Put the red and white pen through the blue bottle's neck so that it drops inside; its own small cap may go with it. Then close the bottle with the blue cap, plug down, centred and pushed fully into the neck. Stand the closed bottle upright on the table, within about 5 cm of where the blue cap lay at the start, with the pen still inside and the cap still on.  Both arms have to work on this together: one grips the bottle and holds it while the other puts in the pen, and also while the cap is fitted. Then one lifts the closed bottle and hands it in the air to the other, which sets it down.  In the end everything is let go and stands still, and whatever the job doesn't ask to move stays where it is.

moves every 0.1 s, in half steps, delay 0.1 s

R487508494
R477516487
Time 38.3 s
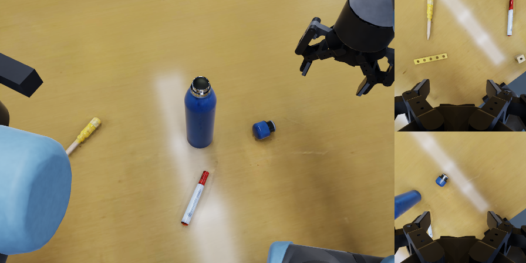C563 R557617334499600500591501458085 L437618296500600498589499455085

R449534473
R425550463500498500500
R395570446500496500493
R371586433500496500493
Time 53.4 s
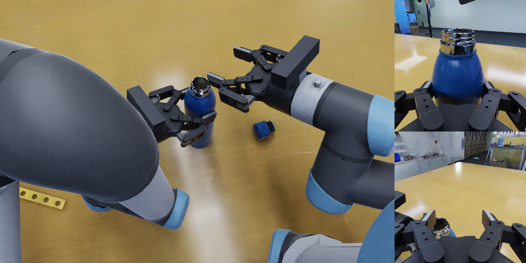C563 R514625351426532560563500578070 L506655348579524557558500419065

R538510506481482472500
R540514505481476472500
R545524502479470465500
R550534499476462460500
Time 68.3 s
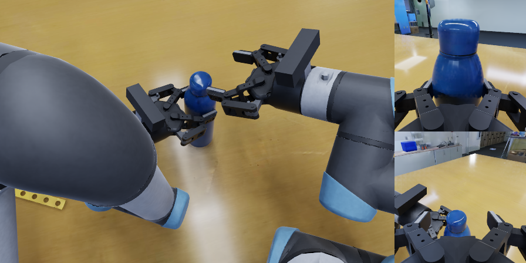C563 R512621343420539546550500587085 L506652348579524557558500419065

R546504505498470493500 L510434501500506500490
R550512508499466498500 L516422500500508500490
R555524513500460500500 L527416501500512500490
R558534516500454500500 L537412502500514500490
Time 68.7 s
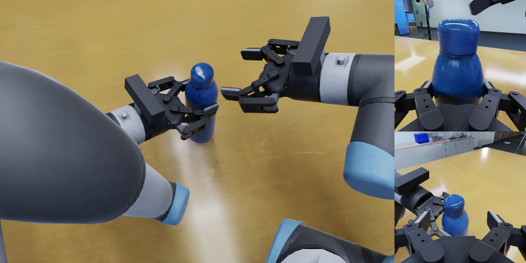C563 R518623343416543534538500592085 L507644348580524555557500418065

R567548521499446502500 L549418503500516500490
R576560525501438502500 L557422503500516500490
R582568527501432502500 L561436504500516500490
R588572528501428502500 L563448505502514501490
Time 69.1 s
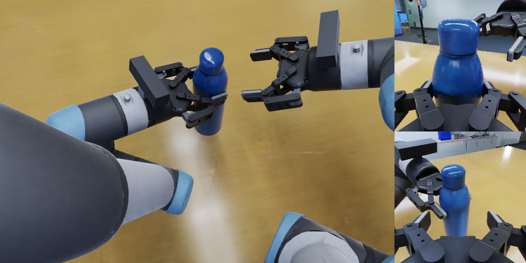C563 R526629346411543514516500599085 L512635348583525550552499414065

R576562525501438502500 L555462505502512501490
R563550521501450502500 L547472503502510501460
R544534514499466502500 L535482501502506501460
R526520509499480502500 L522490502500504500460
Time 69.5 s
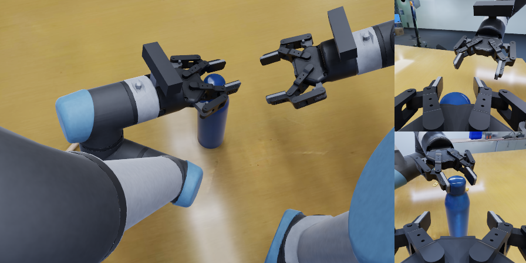C563 R534637349410543492491500600085 L518630349585525546548500412041

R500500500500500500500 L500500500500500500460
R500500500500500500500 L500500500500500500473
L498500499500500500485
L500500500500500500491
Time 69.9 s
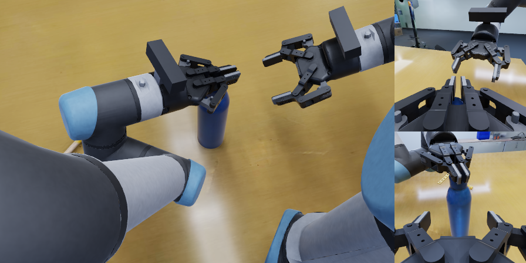C563 R535638349410542489489500599085 L519630349585525546548500412003

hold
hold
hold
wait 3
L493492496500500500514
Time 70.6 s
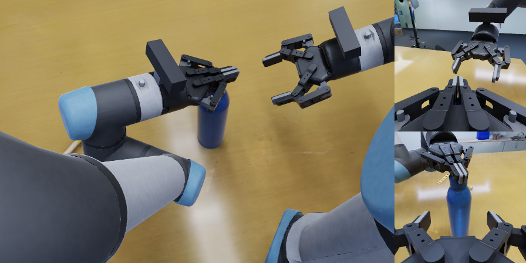C563 R535638349410542489488500599085 L519630349585525546548500412001

L488484492500500500512
L463480484500500500540
L442480476500498500540
L418490467500498500540
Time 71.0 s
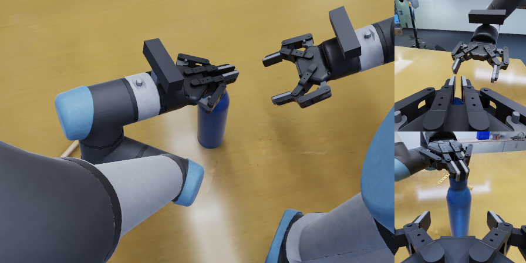C563 R535638349410542489488500599085 L517628347585525546548500412014

L399502460500496500540
L404534459500496500540
L413562461502496501540
L434590469502498501538
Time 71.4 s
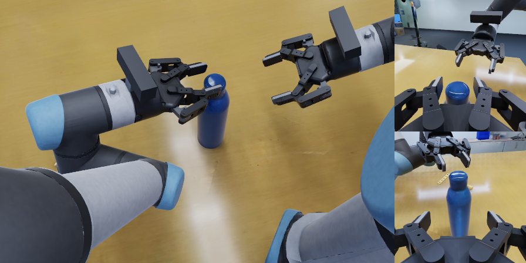C563 R535638349410542489488500599085 L505629343585524548549499413053

L453612476502498501533
L467614483500498500524
L477610487500500500512
L484592491
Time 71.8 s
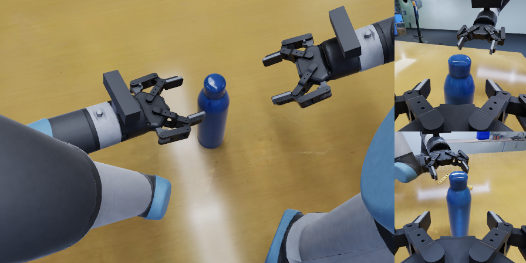C563 R535638349410542489488500599085 L500642341584524548550500413085

L488572492
L491550493
L495530496
L496518499
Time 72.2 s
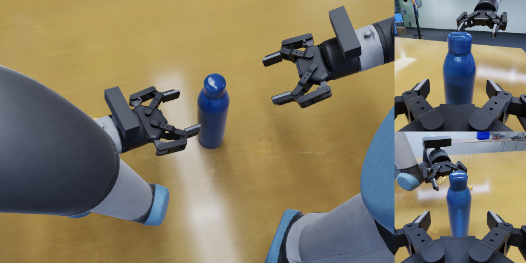C563 R535638349410542489488500599085 L499650340584524548550500413085

L498510499
L498506499
L498504499
L498504499
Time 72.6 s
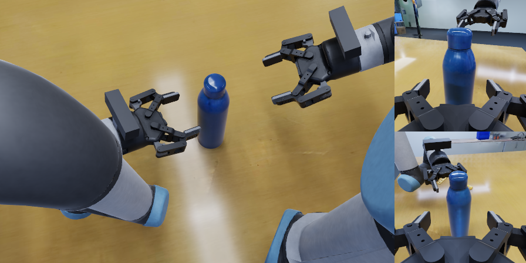C563 R535638349410542489488500599085 L498651340584524548550500413085

L498504499
L498504499
hold
L512506508
L525510513
L549514526
L568518538
L572518539
L568516538
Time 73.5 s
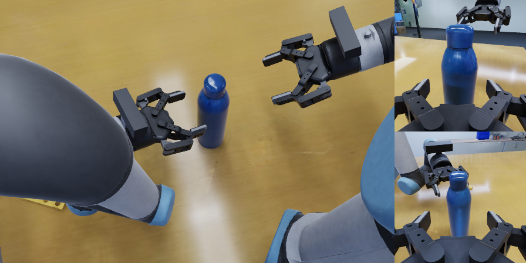C563 R535638349410542489488500599085 L504653343584524548550500413085

L558514531
L547510524
L536508518
L529506514
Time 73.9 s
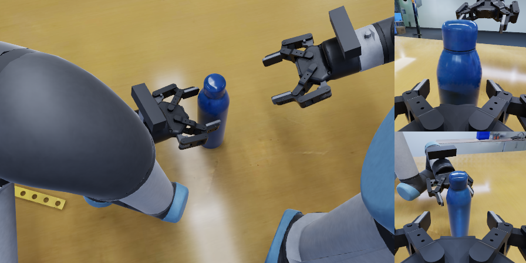C563 R535638349410542489488500599085 L510655346584524548550500413085

L520504510
L515502506
L509500505500500500460
L506498502500500500460
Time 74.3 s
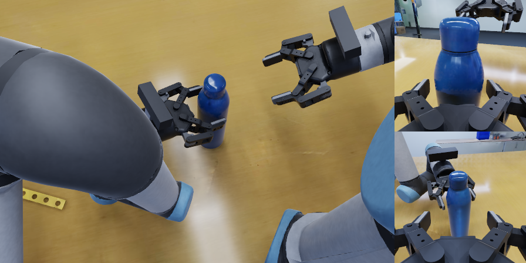C563 R535638349410542489488500599085 L512655347584524548550500413085

L504498501500500500460
L504498501
L504498501500500500460
L504498501500500500460
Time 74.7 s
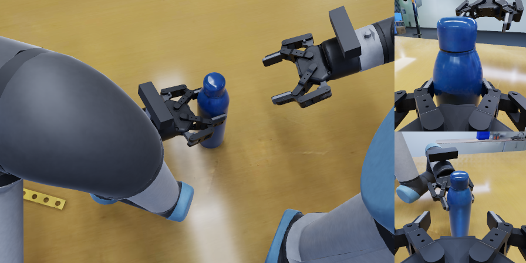C563 R535638349410542489488500599085 L512655347584525548550500413065

L504498501500500500460
L504498501500500500460
L504498501
L504498501
L504488501
L504476499
L504456499
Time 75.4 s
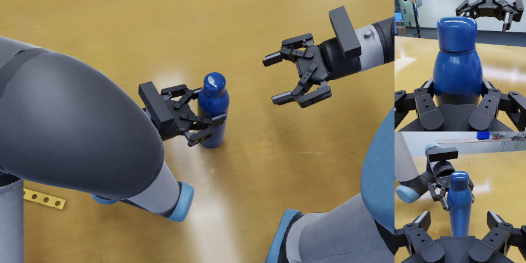C563 R535638349410542489488500599085 L512655347584525548550500413065

L504438499
L508420500
L510406501
L518400501
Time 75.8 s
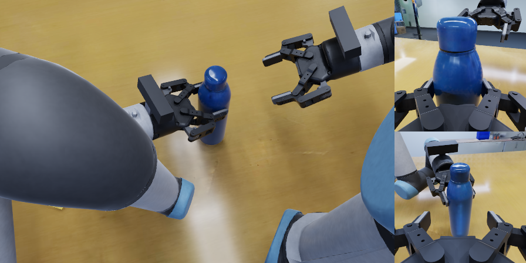C563 R535638349410542489488500599085 L512648348584525548550500413065

L525396501
L531406502
L535414501
L532430503
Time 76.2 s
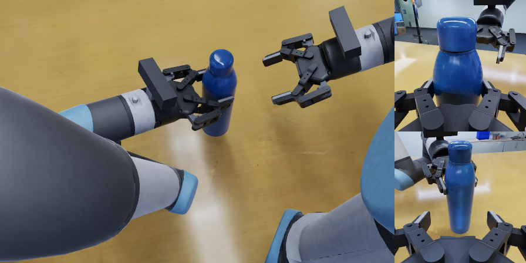C563 R535638349410542489488500599085 L515637348584525548550500413065

L530444504
L522462502
L516474502
L510482501
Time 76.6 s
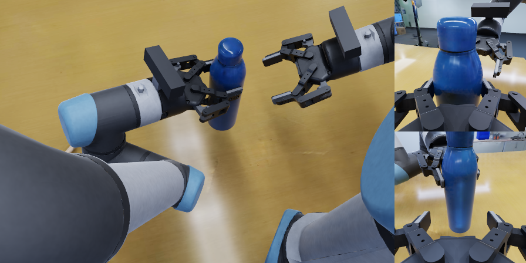C563 R535638349410542489488500599085 L518632348584525548550500413065

L506486500
L504488501
L504490501
L504490501
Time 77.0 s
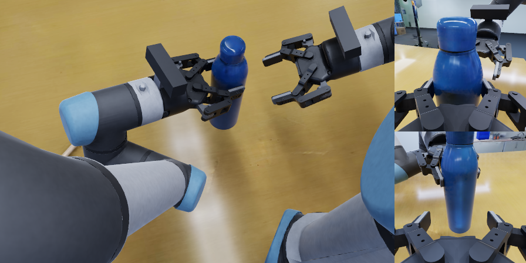C563 R535638349410542489488500599085 L518631348584525548550500413065

L504492501
L502494501
L502494501
L502494501
R488506499 L502494501
R476514497 L502494501
R449528496 L502496501
R427540494
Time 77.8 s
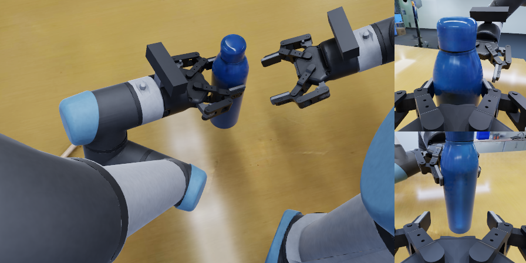C563 R533639349410542490489500599085 L519630348584525548550500413065

R411548492
R401552489
R411544490
R424538489
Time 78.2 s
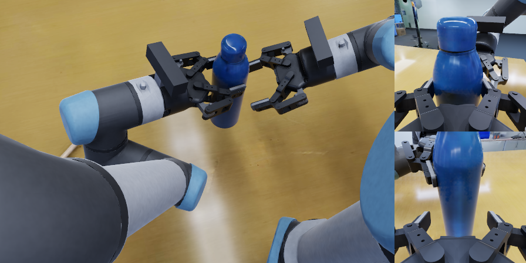C563 R523644348410543490489500599085 L519630348584525548550500413065

R440528492
R454522494
R466516495
R474512497
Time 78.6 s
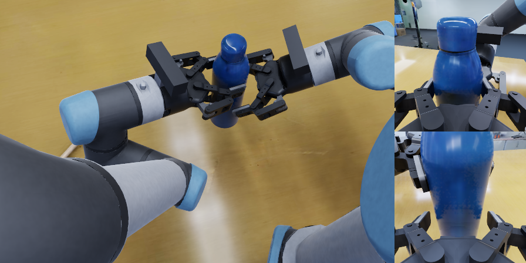C563 R516647347410543490489500599085 L519630348584524548550500413065

R482508497
R488506499
R494504498500500500460
R498502499500500500460
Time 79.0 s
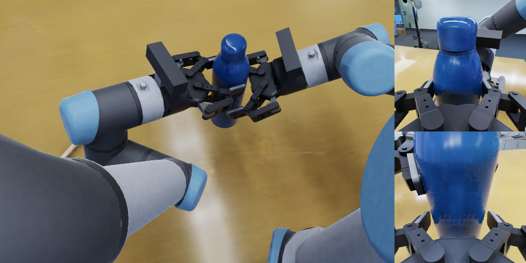C563 R514648347410543490489500599085 L519630348584524548550500413065

R501500498500500500460
R501500498
R500500500500500500460
R500500500500500500460
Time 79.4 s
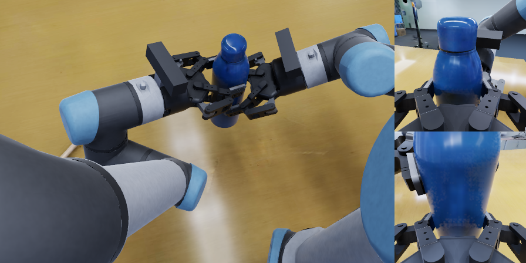C563 R514648347410543490489500599065 L519630348584524548550500413065

R500500500500500500460
R500500500500500500460 L499500498500500500520
L497500497500500500520
L497500497500500500520
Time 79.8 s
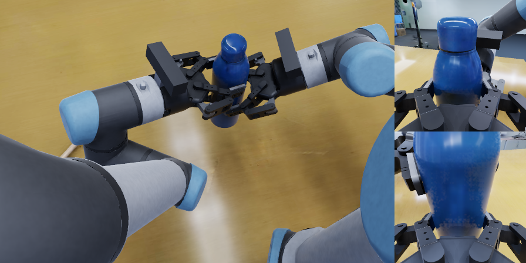C563 R514648347410543490489500599065 L519630348584524548550500413065

L495498496500500500520
L484496489500500500519
L473494484
R516502500 L450488472
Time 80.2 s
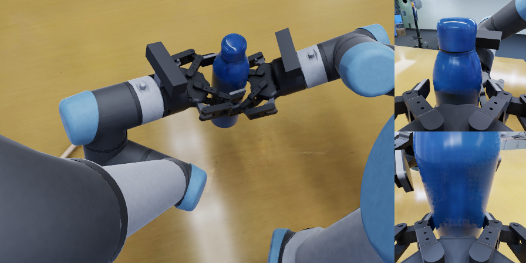C563 R514648347410543490489500599065 L518629348584524548550500413085

R531504502 L432482462
R565514504 L412476451
R593520507 L396472440
R620540508 L396472440
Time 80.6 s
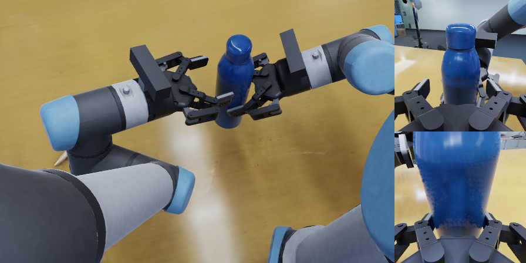C563 R519650347410543490489500599065 L510627343584524548550500413085

R636556511 L400474441
R626578510 L418480452
R610594508 L434484461
R579592505 L456490473
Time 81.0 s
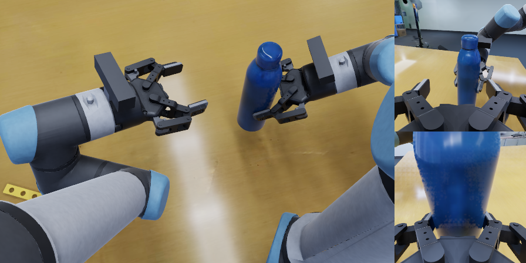C563 R534657348410543490489500599065 L499624337584524548550500413085

R553586502 L471494484
R531572500 L484498489
R516560500 L490500493
R508546500 L493502496
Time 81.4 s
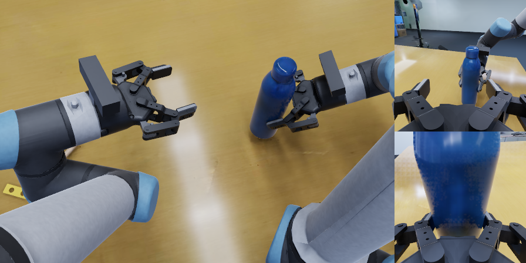C563 R540667349410542490489500599065 L496623335584524548550500413085

R504534501 L495502496
R502526501 L495502496
R502520501 L497502497
R502516501 L497502497
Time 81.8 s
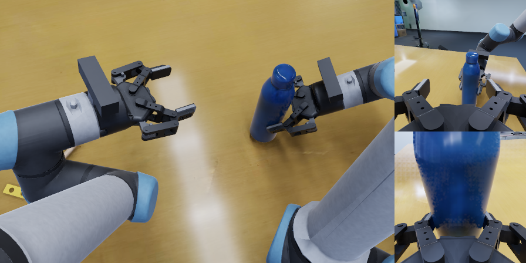C563 R540671349410542490489500599065 L496623335584524548550500413085

R502512499 L497502497
R502508499
R502506499
hold
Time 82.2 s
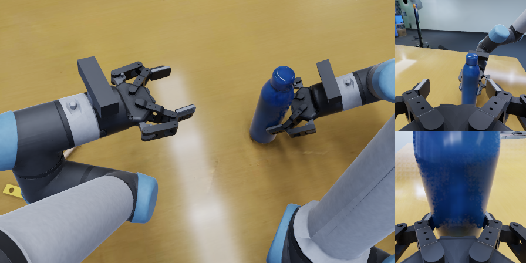C563 R540672349410542490489500599065 L496623335584524548550500413085

hold
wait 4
R500500500500500500520
R502498501500500500520
R504496501500500500520
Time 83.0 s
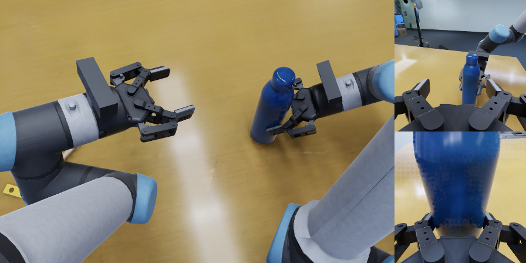C563 R541672349410543490489500599065 L496623335584524548550500413085

R506496502500500500520
R516490502500500500518
R526486505
R548476507
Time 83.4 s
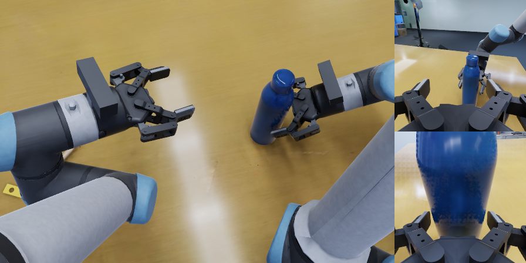C563 R542672349410542490489500599085 L496623335584524548550500413085

R568466510
R590456512
R608446515
R608446513
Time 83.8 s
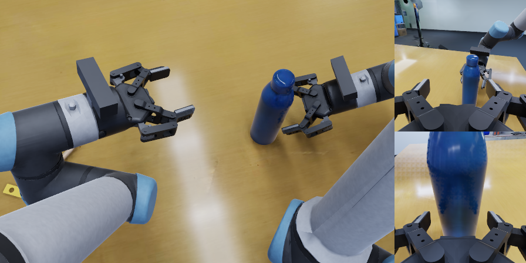C563 R550668350410542490489501599085 L496623335584524548550500413085

R604448512
R584456511
R568464509
R544476506
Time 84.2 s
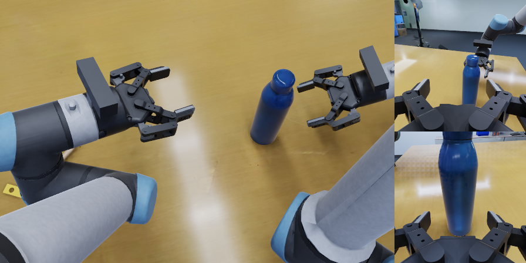C563 R562663351410542490489500599085 L496623335584524548550500413085

R528484504
R515490504
R508494502
R503496503
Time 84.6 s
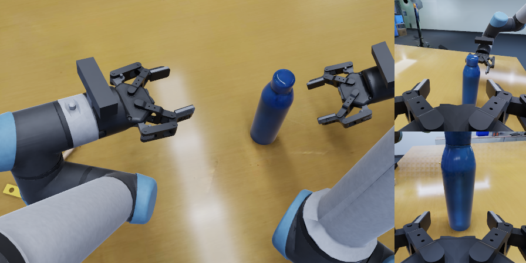C563 R565661351410542490489500599085 L496623335584524548550500413085

R501496502
R501496502
R501496502
R502496501
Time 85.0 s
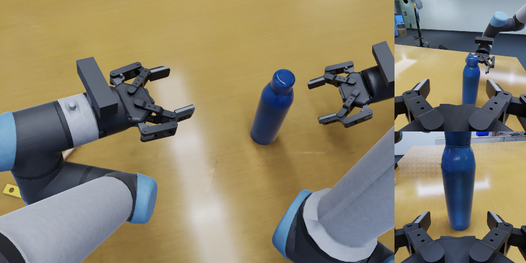C563 R565661351410542490489500599085 L496623335584524548550500413085

hold
hold
hold
hold
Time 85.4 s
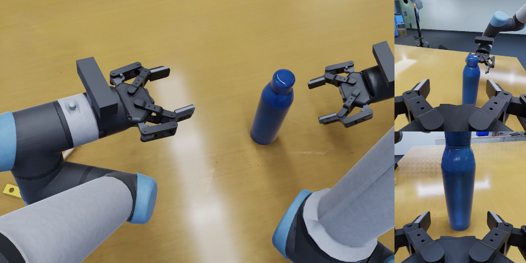C563 R565661351410542490489500599085 L496623335584524548550500413085

hold
hold
hold
hold
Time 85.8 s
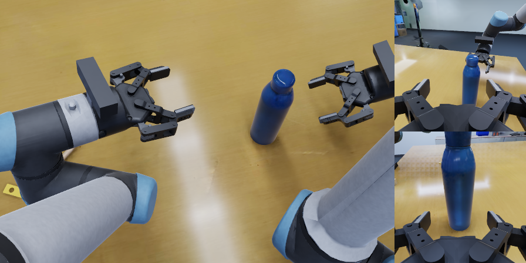C563 R565660351410542490489500599085 L496623335584524548550500413085

done
